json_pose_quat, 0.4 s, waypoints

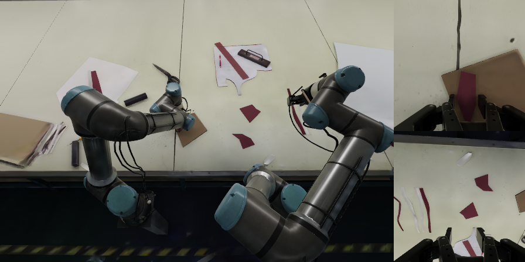R 369 -384 378, 43 4 -90, -4 100 3, 47. L 505 161 24, 0 0 -100, 1 -100 0, 45. Camera -196 38 1083, 52 1 -85, 0 -100 -1
{"right": {"position": [0.369, -0.384, 0.378], "rotation": [0.223, -0.014, 0.974, 0.020], "gripper": 0.047}, "left": {"position": [0.505, 0.161, 0.024], "rotation": [0.000, 1.000, 0.003, 0.000], "gripper": 0.045}}

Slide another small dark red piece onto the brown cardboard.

{"right": {"position": [0.361, -0.322, 0.276], "rotation": [0.153, -0.284, 0.945, 0.054], "gripper": 0.030}, "left": {"position": [0.497, 0.198, 0.095], "rotation": [0.000, 1.000, 0.005, -0.001], "gripper": 0.085}}
